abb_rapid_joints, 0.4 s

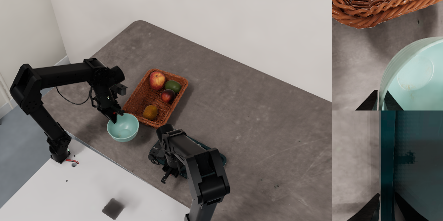R joints 53 87 49 -45 8 -37, 181 -113 30, 17 0 -99, 99 -1 17, 13. L joints -18 79 56 -64 15 -7, 199 192 94, -6 -26 -96, -18 -95 27, 5. Camera -364 -411 1154, 53 34 -78, 54 -84 0
T_ROB_R: MoveAbsJ [53.1,87.3,48.7,-45.2,8.5,-37.1], vmax, fine, tool0;
T_ROB_R: g_MoveTo 13.2;
T_ROB_L: MoveAbsJ [-17.7,78.6,55.8,-64.1,15.5,-6.6], vmax, fine, tool0;
T_ROB_L: g_MoveTo 4.5;

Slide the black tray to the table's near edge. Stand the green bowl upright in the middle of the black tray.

T_ROB_R: MoveAbsJ [65.3,89.4,50.2,-46.9,9.9,-23.9], vmax, fine, tool0;
T_ROB_R: g_MoveTo 0.0;
T_ROB_L: MoveAbsJ [-8.3,75.9,54.0,-68.3,15.7,3.8], vmax, fine, tool0;
T_ROB_L: g_MoveTo 0.0;
